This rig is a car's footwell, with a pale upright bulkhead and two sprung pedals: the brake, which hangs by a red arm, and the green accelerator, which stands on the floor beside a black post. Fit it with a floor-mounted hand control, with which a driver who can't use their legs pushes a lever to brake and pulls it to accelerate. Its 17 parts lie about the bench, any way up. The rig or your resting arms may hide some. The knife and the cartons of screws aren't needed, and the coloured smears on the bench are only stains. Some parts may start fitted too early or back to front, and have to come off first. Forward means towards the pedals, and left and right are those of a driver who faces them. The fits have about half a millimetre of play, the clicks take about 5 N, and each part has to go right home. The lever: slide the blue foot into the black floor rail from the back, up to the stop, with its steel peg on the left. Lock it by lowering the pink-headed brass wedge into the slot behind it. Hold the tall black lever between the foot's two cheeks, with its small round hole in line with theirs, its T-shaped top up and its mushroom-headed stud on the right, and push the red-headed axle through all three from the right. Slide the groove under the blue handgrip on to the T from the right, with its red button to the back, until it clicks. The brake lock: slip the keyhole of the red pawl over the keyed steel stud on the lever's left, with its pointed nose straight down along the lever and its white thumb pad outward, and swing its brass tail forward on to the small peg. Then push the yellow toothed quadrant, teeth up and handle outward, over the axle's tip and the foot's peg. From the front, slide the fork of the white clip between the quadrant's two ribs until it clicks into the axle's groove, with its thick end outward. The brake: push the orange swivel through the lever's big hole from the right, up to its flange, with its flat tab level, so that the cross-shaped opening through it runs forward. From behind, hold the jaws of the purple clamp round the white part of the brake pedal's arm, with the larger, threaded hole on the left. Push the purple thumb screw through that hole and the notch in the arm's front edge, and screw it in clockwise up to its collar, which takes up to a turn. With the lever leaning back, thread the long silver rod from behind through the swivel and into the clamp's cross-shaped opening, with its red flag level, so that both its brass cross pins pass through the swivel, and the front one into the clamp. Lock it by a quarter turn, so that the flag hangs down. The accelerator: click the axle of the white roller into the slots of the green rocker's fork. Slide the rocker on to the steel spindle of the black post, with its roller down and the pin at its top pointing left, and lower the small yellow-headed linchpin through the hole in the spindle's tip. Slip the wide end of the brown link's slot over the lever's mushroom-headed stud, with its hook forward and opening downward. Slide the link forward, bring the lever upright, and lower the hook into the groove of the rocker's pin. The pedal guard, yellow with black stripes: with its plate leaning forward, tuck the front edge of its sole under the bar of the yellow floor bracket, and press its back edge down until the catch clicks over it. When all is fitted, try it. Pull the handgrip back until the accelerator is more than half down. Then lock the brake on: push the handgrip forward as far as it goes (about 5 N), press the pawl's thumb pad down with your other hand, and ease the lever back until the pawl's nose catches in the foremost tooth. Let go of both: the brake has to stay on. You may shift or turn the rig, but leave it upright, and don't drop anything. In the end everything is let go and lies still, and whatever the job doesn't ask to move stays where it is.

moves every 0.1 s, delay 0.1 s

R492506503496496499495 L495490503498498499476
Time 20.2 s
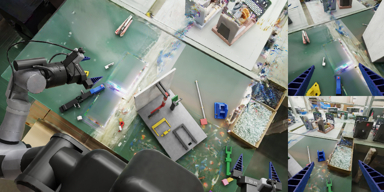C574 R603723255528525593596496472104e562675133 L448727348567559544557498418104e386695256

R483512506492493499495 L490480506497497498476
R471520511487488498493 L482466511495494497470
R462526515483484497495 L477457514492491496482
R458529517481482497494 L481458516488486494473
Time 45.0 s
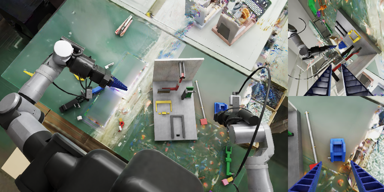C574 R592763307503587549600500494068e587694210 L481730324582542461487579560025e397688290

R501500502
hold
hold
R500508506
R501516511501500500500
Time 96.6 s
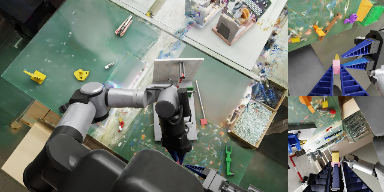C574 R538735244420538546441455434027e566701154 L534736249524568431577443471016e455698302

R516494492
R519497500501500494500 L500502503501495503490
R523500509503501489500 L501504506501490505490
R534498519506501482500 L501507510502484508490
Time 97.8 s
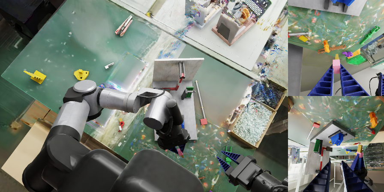C574 R574733259455570555428508431027e581693160 L536744262534587464591480537016e450698303

R512498507502500494500 L502508511503477512490
R507499503501500497500 L502508512503477512490
R503500501 L502508513503477512490
L502508513503477513490
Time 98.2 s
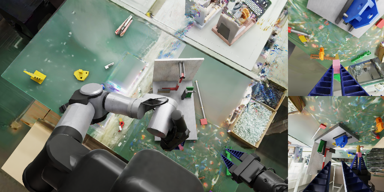C574 R576732260458571556429512431027e582692161 L537748267528594479574493567016e456699300

L502509513503477513490
L503509513504477513490
L502509514504476513490e525487501
L502508514503476513490e525483503
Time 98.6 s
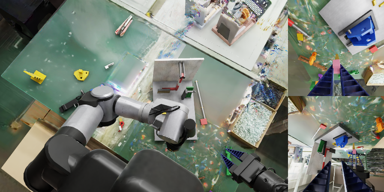C574 R577732261458571556429512431027e582692161 L538752272514599491546501589016e465697298

L502508515504477513490
L502508513503478513490
L502508513503478512490
L501511513503481510490e520484499
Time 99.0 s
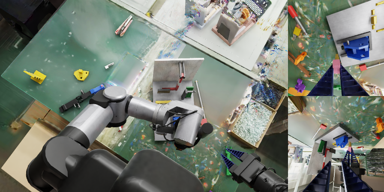C574 R577732261458571556429512431027e582692161 L538755278497600498513502599016e475692296

L501512510502485508490e516483501
L500515510503491505490
L500517504501496503490
L499516502
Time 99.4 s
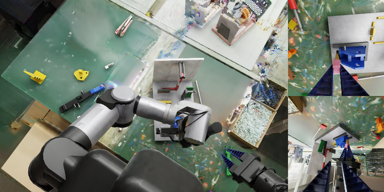C574 R577732261458571556429512431027e582692161 L539761281490599499498500600016e480689295

L499513502e502492505
L499507501e502490506
L499501505
hold
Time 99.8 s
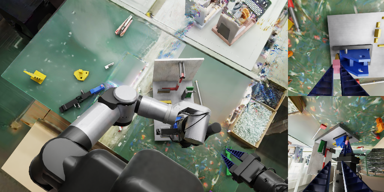C574 R577732261458571556429512431027e582692161 L539765281489599499498501600016e481688296

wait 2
L501500503
L502501504500499500490
L501502502
L501503499e502492504
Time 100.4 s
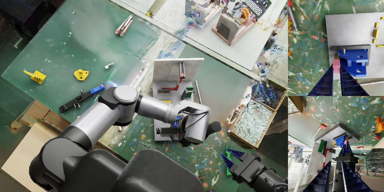C574 R577732261458571556429512431027e582692161 L539765282489599499497500600016e481687296

L501504499e502491505
L499503504
L499503502
L500503500
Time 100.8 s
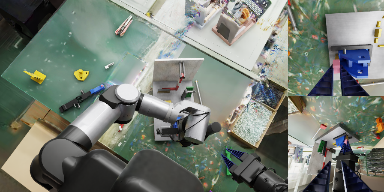C574 R577732261458571556429513431027e582692161 L540766282489599499497501600015e482685297

L499504500
L499504500
L500503500e502494502
L502502500e503493502
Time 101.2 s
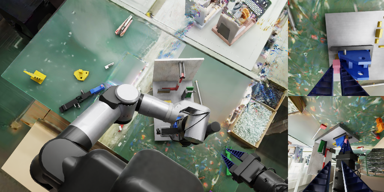C574 R577732261458571556429513431027e582692161 L540767281489599499497501600016e482685297

L502501501
L502500500
L502501500501500499490
L502501500501500497490
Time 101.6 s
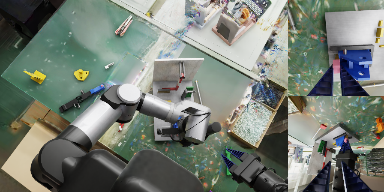C574 R577732261458571556429513431027e582692161 L540768282489599499497500600016e482684297

L500501500500500495490
L499501500500500493490
L498502500500501492490
L498502500501501492490e483499512
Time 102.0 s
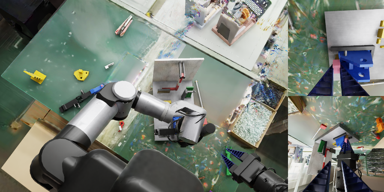C574 R577732261458571556429513431027e582692161 L539769282497600499497500600016e478685300

L498501500501500495490e490497508
hold
hold
hold
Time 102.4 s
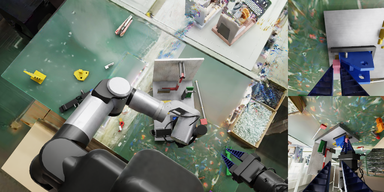C574 R577732261458571556429513431027e582692161 L539769281502600500497500600016e474685303

hold
L501504500
L500507500
L500507501
L500505501
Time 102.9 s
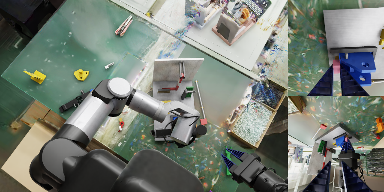C574 R577732261458571556429513431027e582692161 L539770281502600500497500600016e474685302

L500505501
L500505501
L500505501
L500505501
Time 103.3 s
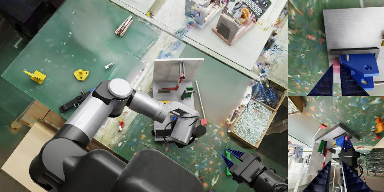C574 R577732261458571556429513431027e582692161 L539772281502600500497500600016e475686302

L500505502
L500503502
L500502501
L500502501
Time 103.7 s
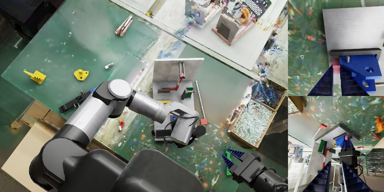C574 R577732261458571556429513431027e582692161 L539773281502600500497500600016e475686301

L500502502
L500502502
L500502502
L500502502
L500502502
L500502502
L500502502
L500502502
L500502501
L500502501
L500501501
L500500501
L500500501500500500514
L500500501500500500513
L500500501500500500510
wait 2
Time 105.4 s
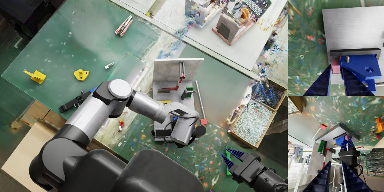C574 R577732261458571556429513431027e582692161 L539773281502600500497500600027e475686302

hold
L499497500
L499493500
L500489499
L501486499
L500482499
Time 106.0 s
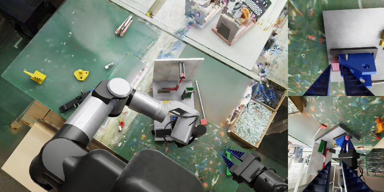C574 R577732261458571556429513431027e582692161 L539769282502600500497500600027e474685303

L500478500
L492478498499498500507
L484480497498497500507
L470477498496495501508
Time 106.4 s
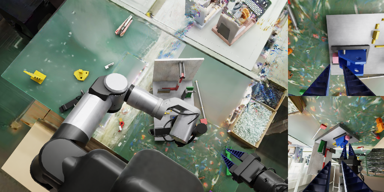C574 R577732261458571556429513431027e582692161 L535761282501600499494501600033e469681307

L459472499494493501505
L453473503494492501508
L451475505494492501506e449495514
L448479509495492501507e444494510
